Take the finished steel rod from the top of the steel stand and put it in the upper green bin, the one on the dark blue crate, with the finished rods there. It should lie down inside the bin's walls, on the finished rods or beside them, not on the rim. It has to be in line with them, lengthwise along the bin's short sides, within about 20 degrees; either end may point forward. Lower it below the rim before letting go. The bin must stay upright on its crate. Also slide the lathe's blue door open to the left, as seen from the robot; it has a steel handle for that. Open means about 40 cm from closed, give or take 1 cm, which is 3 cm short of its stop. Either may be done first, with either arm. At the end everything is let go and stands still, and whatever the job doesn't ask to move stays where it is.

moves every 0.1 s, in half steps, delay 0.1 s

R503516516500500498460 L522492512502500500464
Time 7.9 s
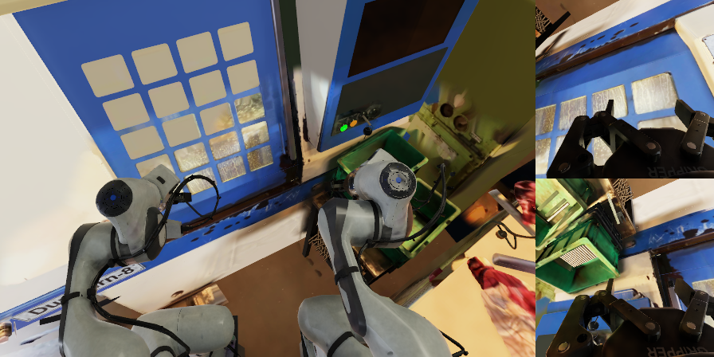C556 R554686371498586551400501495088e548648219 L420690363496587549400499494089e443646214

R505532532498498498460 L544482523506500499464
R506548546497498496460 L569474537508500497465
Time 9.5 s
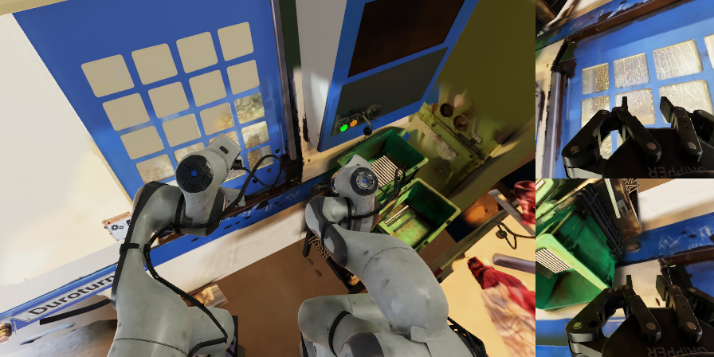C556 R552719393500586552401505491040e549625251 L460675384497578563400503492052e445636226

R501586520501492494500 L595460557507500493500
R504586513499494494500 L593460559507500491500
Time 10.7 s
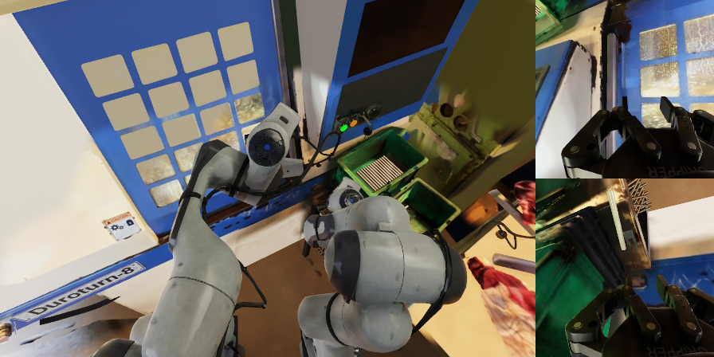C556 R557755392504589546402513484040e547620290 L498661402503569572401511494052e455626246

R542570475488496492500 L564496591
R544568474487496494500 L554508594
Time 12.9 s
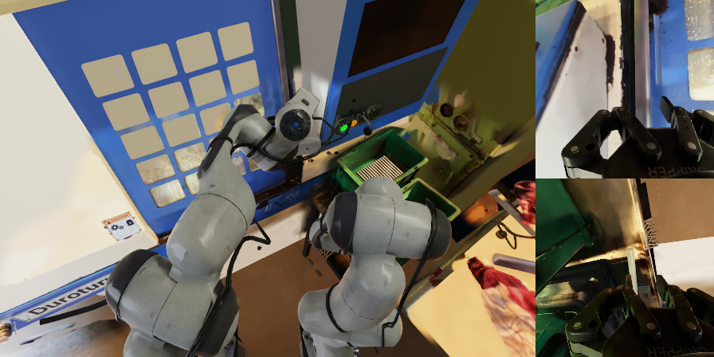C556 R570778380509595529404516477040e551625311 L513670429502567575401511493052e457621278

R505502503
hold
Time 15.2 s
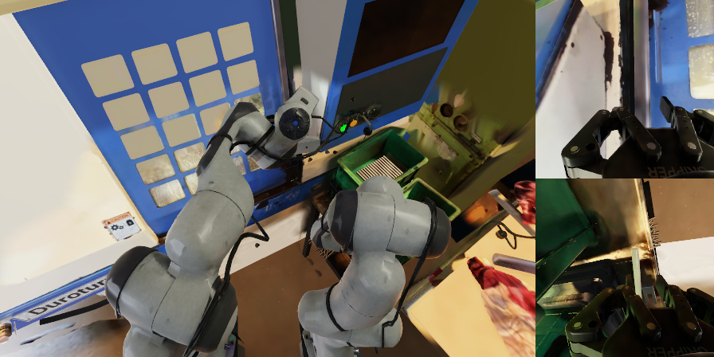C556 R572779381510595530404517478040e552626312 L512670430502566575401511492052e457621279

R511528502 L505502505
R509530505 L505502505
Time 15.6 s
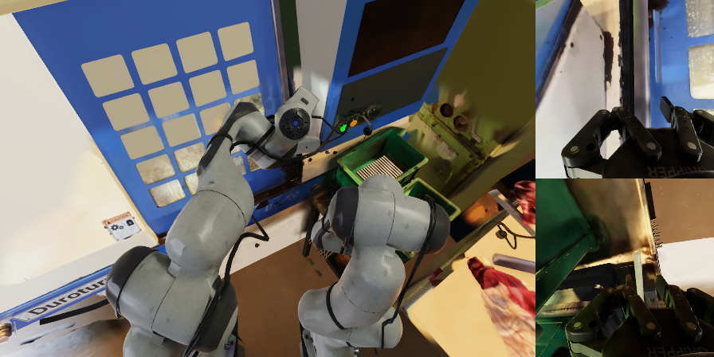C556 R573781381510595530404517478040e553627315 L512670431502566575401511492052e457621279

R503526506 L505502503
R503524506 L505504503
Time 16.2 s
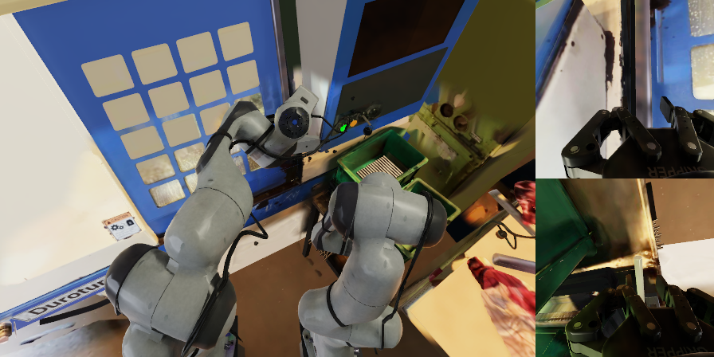C556 R574784381510595529404517478040e554629319 L512670431503567575401512493052e456621280

R501520504
R501520504
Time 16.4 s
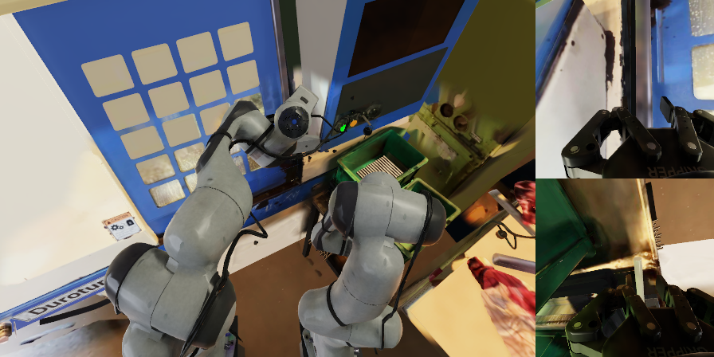C556 R574785381510595529404517478040e554630320 L512670431503567575401512493052e456621280

R501520504
R501520504
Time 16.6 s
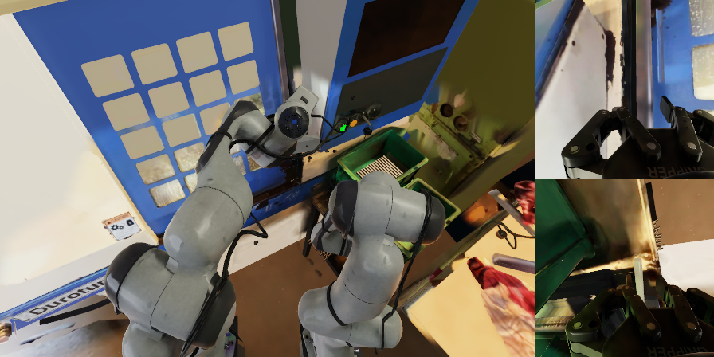C556 R574785381510595529404517478040e555630320 L512670431503567575401512493052e456621280

R501522504
R501522504
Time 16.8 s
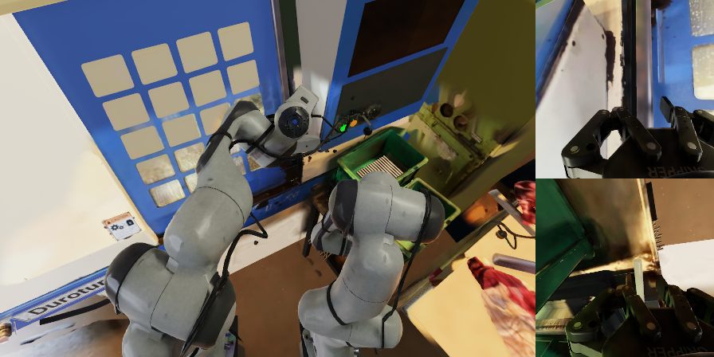C556 R574786381510595529404517478040e555631321 L513670431503567575401512493052e456621280

R501522504
R500524502
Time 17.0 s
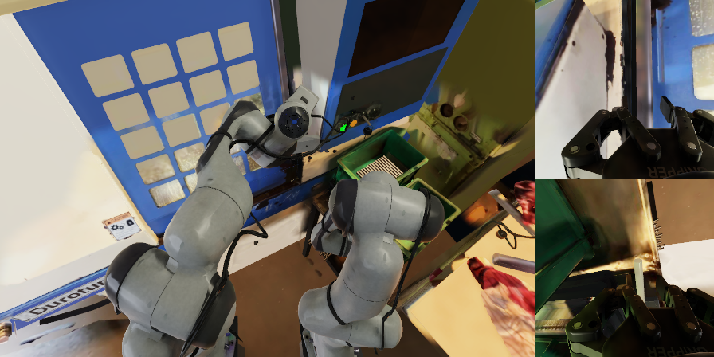C556 R574786381511595530404518478040e555631322 L513670431503567575401512493052e456621280

R500500500500500500500 L500500500
hold
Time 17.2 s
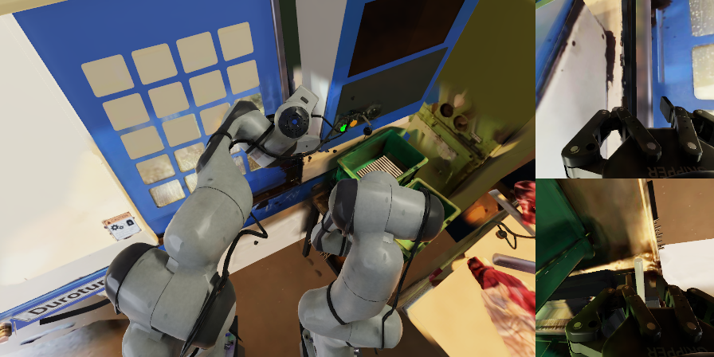C556 R574786381511595530404518478040e555631322 L513670431503567575401512493052e456621280

hold
hold
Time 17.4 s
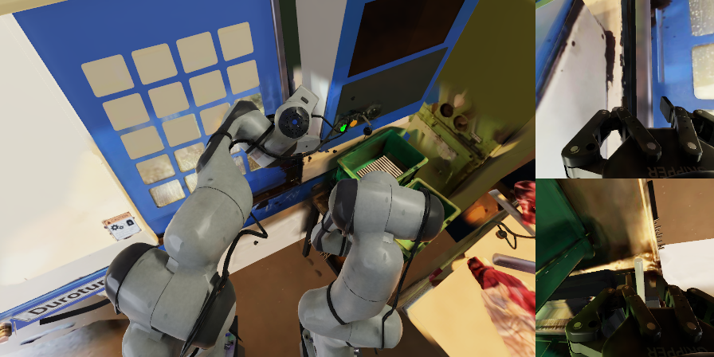C556 R574786381511595530404518478040e555631322 L513670431503567575401512493052e456621280

R500500500500500500490 L500500500500500500460
R500500500500500500490 L500500500500500500460
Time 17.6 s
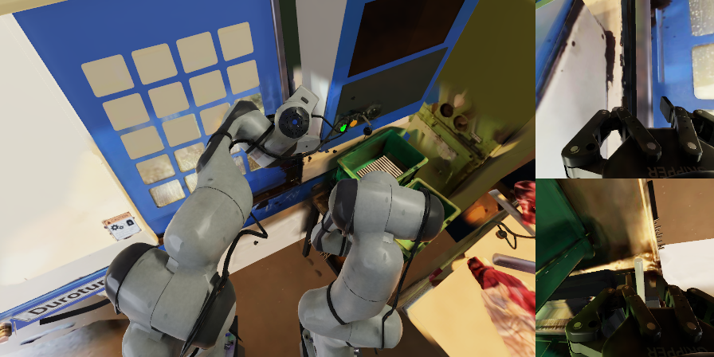C556 R574786381511595530404518478040e555631322 L513670431503567575401512493051e456621280

R500500500500500500483 L500500500500500500460
R500502498500500500492 L500500500500500500468
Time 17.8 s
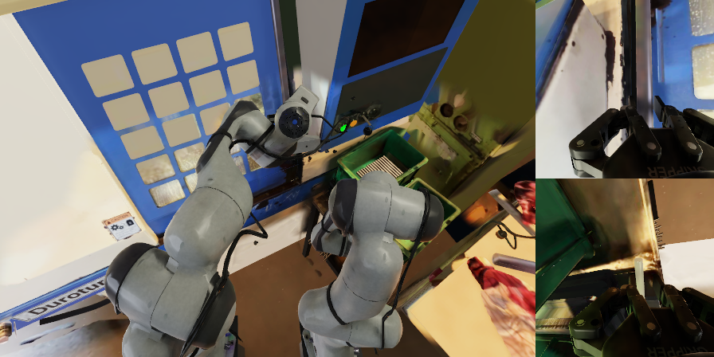C556 R574786381511595530404518478030e555631322 L512670431503567575401512493028e456621280

R500504498500500500487 L502500500500500498476
R498504498500500500493 L502500500500500498476
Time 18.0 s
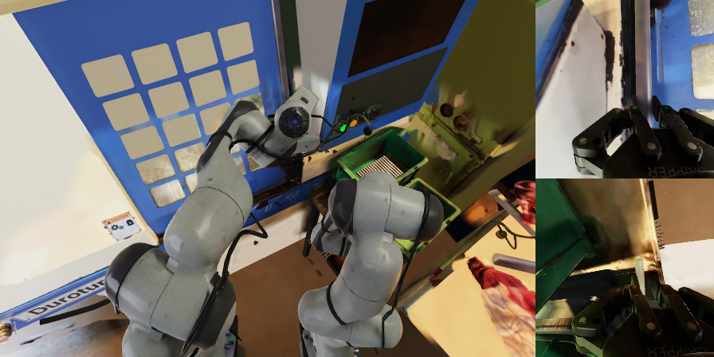C556 R574786381511595530404518478023e555631322 L512670431503567575401511493024e456621280

R498504500500500500477 L502500500500500498476
R498506498500500502482
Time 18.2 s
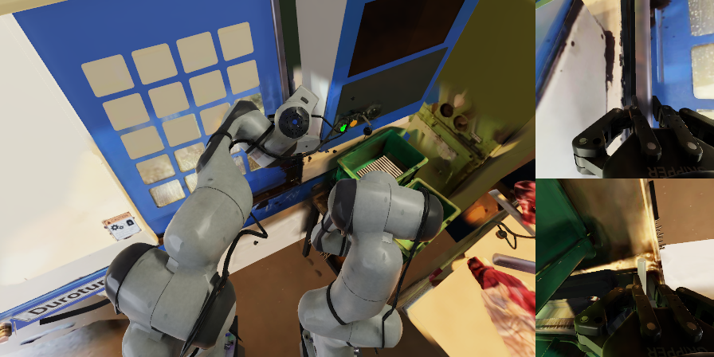C556 R574786381511595530404518478017e554631322 L512670431503567575401511493024e456621280

R498506498500500502483
R498506498500500502488
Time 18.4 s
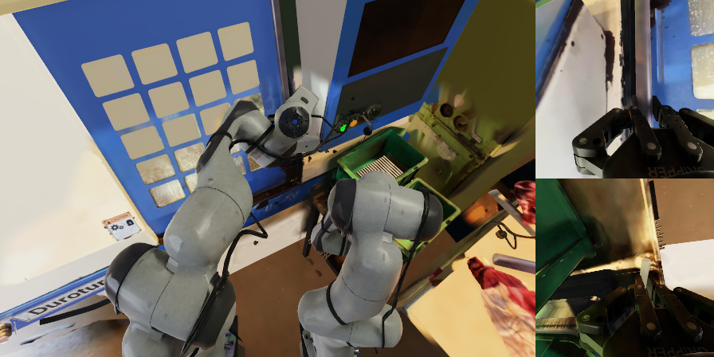C556 R574786381511595530404518478012e554631322 L512670431503567575401511493024e456621280

R500504500500502502488
R500504500500502502488
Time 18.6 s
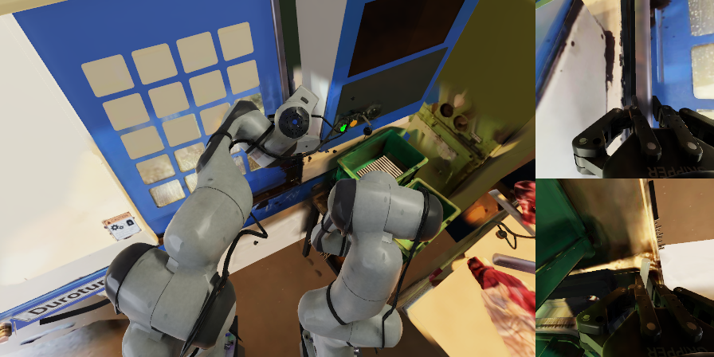C556 R574786381511595530404518478012e554631322 L512670431503567575401511493024e456621280

R500504498
R500504498
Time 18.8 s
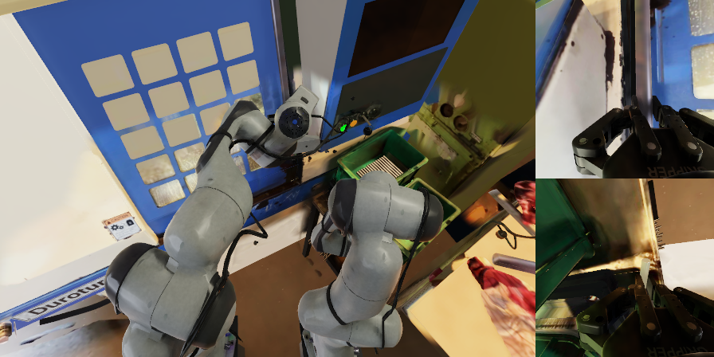C556 R574786381511595530404518478012e555631322 L512670431503567575401511493024e456621280

R500504498
R500504498
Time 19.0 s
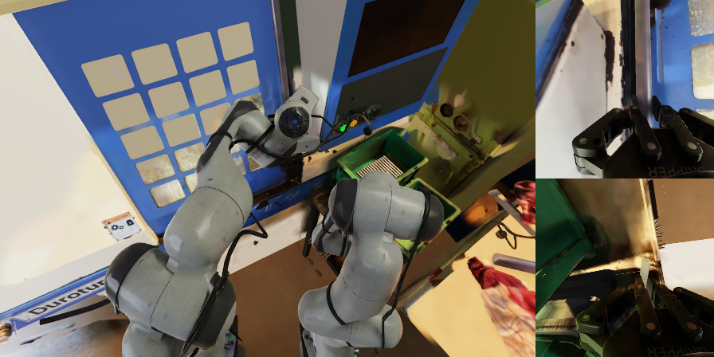C556 R574786381511595531404518478012e555631322 L512670431503567575401511493024e456621280

R498492498
R496482499
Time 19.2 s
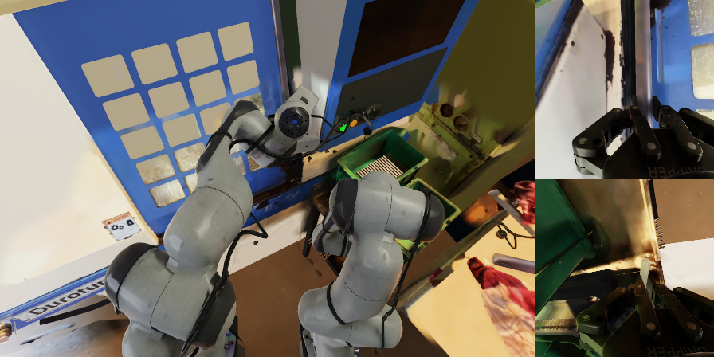C556 R574786381510595531404518479012e555631322 L512670431503567575401511493024e456621280

R496480499
R494472499
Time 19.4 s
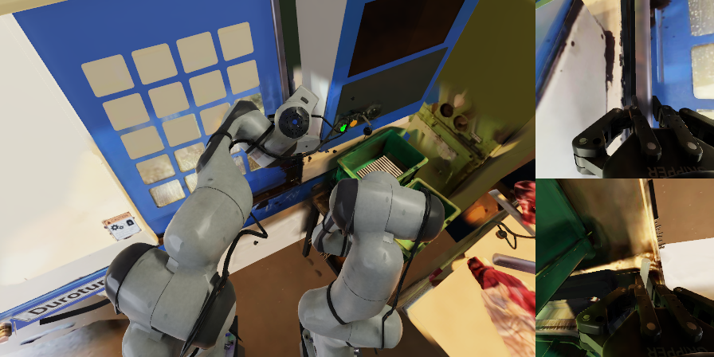C556 R574786381510595531404518479012e555631322 L512670431503567575401512493024e456621280

R492466499
R490460500
R488454498
R486448500
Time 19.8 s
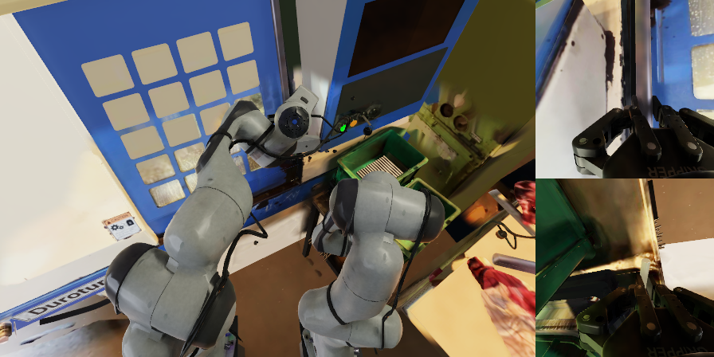C556 R574786381510595530404517479012e555631322 L512670431503567575401512493024e456621280

R484446499
R483446497
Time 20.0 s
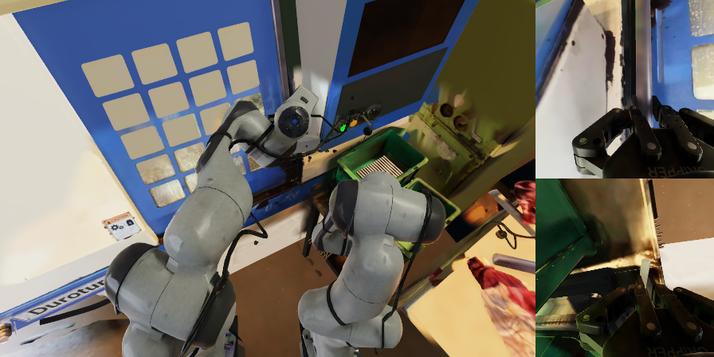C556 R574785382510595530404517478012e555630320 L512670431503567574401512493024e456621280

R487454494
R490460490
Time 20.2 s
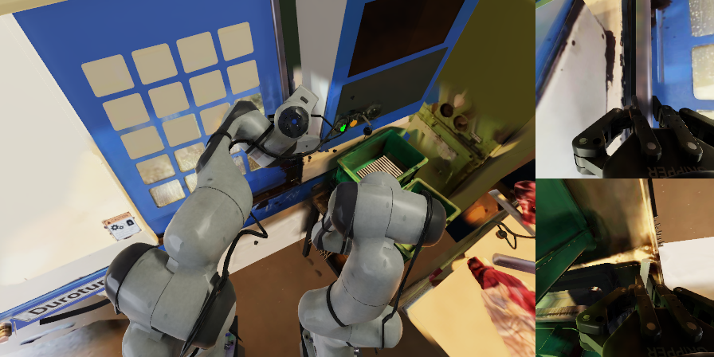C556 R573783383510595530404517478012e554629319 L512670431503567574401512493024e456621280

R494466489
R496468487
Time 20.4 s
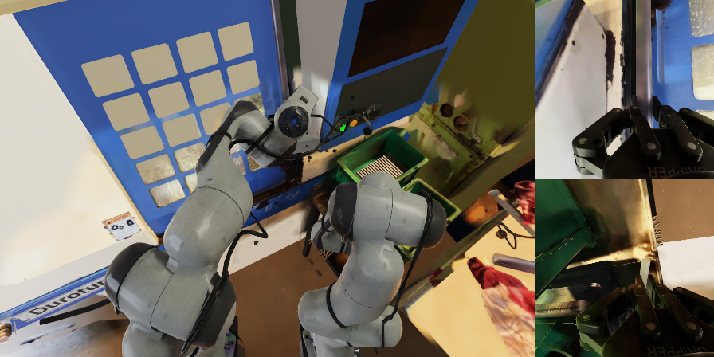C556 R572782383510595531404517478012e553629318 L512670431503567574401512493024e456621280

R496470489
R494468489
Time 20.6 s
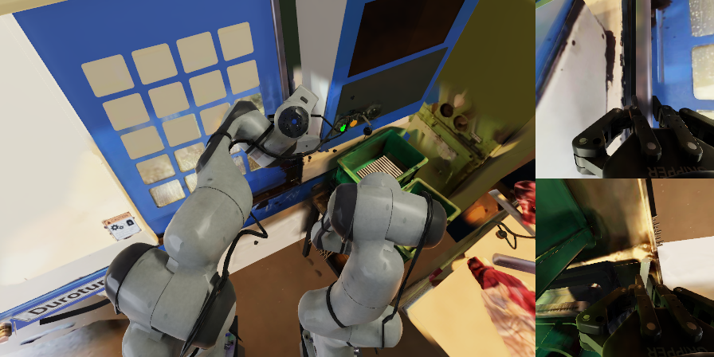C556 R572782383510595531404517478012e553629318 L512670431503567574401512493024e456621280

R495468495
R496468501
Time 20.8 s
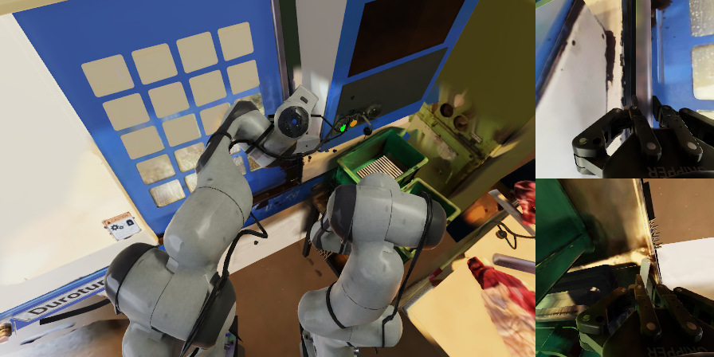C556 R572782381510595529404516479012e553628316 L512670431503567574401512493024e456621280

R501472506
R503480508
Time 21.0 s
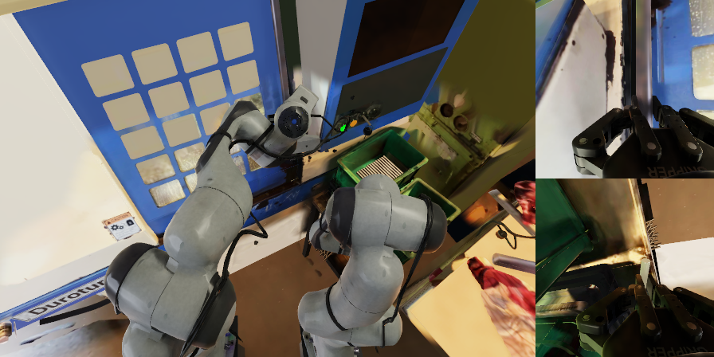C556 R571780380510595529404516479012e552627314 L512670431503567574401512493024e456621280

R505490507
R505500505
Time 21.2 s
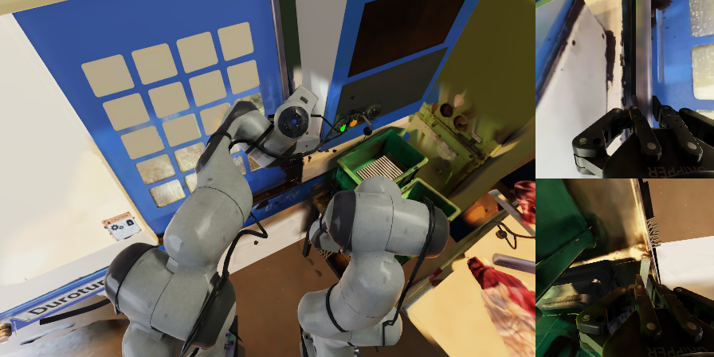C556 R571778381510595530404517479012e551626312 L512670431503567574401513493024e456621280

R503506504
R503508504
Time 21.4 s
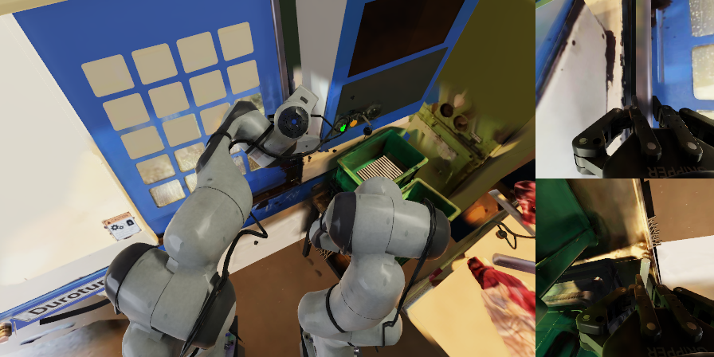C556 R572778381510595531404517479012e551625311 L512670431503567574401513493024e456621280

R503508504
R503508504
R503508504
R503508504
R503508504
R503508504
R503506504
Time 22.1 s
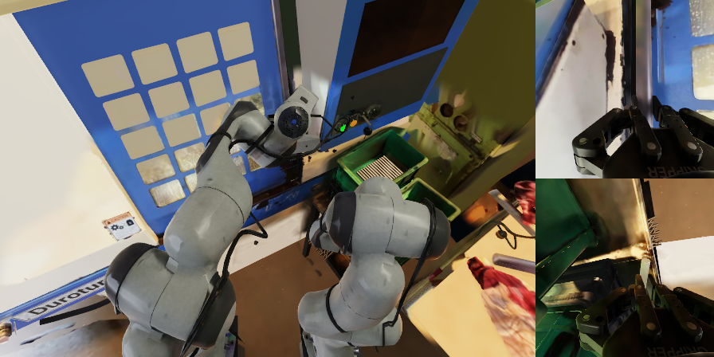C556 R572778381510595530404517478012e551625311 L512670431503567574401513493024e456621280

R503504506
R503502508
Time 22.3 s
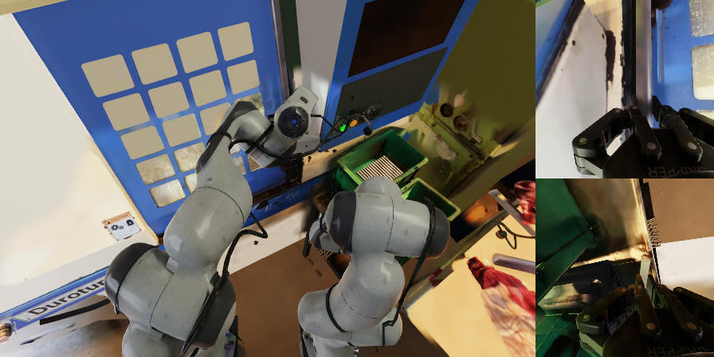C556 R572779380510595530404517478012e551626311 L512670431503567574401513493024e456621280

R502500510
R501498508
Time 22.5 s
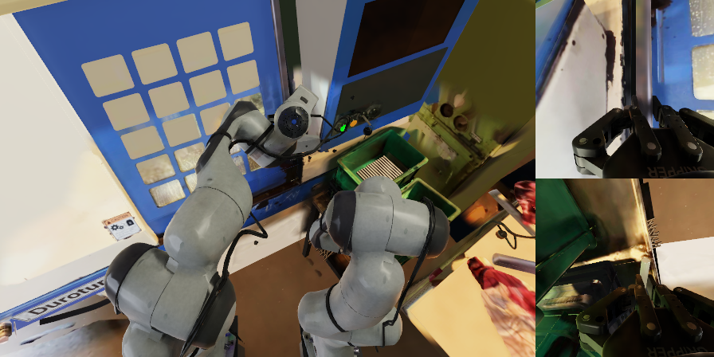C556 R572779381510595530404517478012e551626312 L512670431503567575401513493024e456621280

R501498504
hold
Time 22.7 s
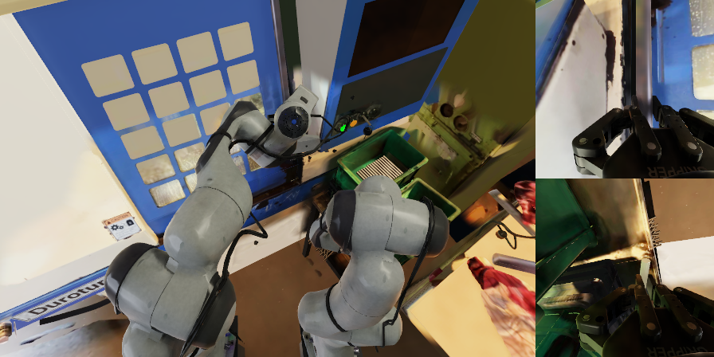C556 R572779381510595530404517478012e551626312 L512670431503567575401513493024e456621280

hold
hold
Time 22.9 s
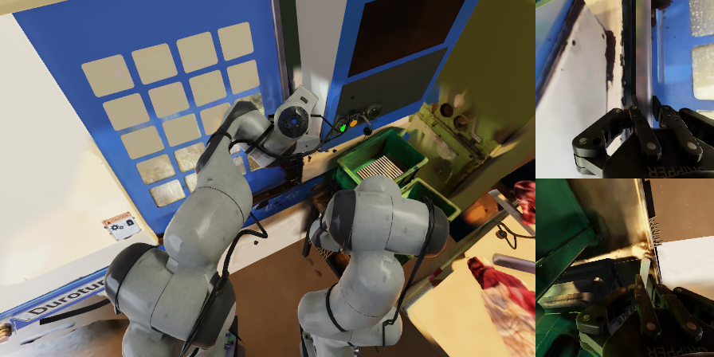C556 R572779381510595530404517478012e551626312 L512670431503567575401513493024e456621280

R493490507506496497490 L489500494
R489480516509494494490 L476500488
R478458528517490491490 L456500479
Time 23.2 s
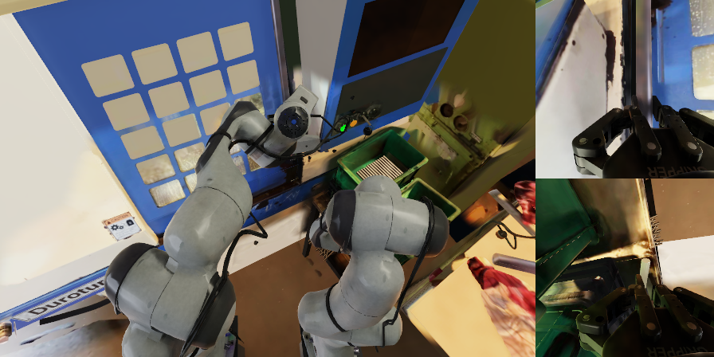C556 R572778382511594532404518478012e551626312 L512670431504567575401513493024e456621280

R465440534521486490490 L436500470
R461430533521486490490 L423500464501494506490
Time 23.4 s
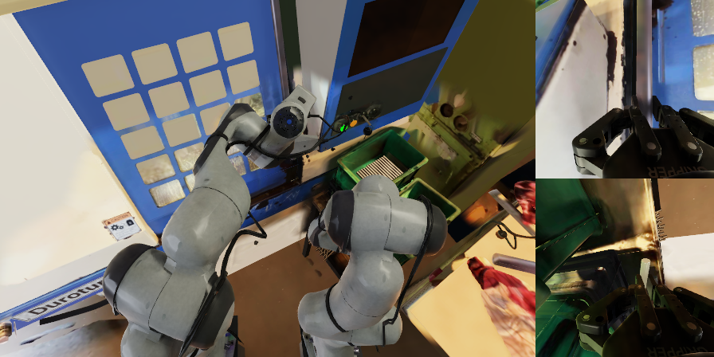C556 R572776385512592536405522477012e550626313 L513670431507567574401515496024e455621280

R458416527519486495490 L399500452499490508490
R457402523520488497490 L377500444500488510490
